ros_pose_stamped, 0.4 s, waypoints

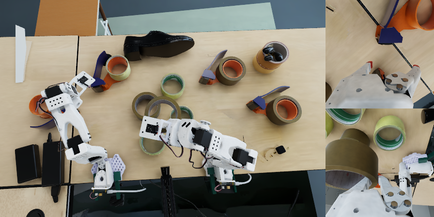R 77 11 174, 23 55 -80, -96 26 -10, 8. L 211 284 99, 15 8 -98, 62 77 16, 67. Camera 6 14 696, 26 -3 -96, -5 -100 2
right_pose: {position: {x: 0.0773, y: 0.0106, z: 0.1742}, orientation: {x: -0.590, y: 0.744, z: 0.151, w: 0.274}}
right_gripper: {position: 0.0076}
left_pose: {position: {x: 0.2111, y: 0.2836, z: 0.0993}, orientation: {x: 0.334, y: 0.938, z: 0.065, w: 0.058}}
left_gripper: {position: 0.0668}

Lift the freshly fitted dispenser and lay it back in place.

right_pose: {position: {x: 0.0772, y: 0.0100, z: 0.1739}, orientation: {x: -0.593, y: 0.741, z: 0.151, w: 0.277}}
right_gripper: {position: 0.0000}
left_pose: {position: {x: 0.1963, y: 0.3134, z: 0.0908}, orientation: {x: 0.264, y: 0.961, z: 0.061, w: 0.045}}
left_gripper: {position: 0.0679}
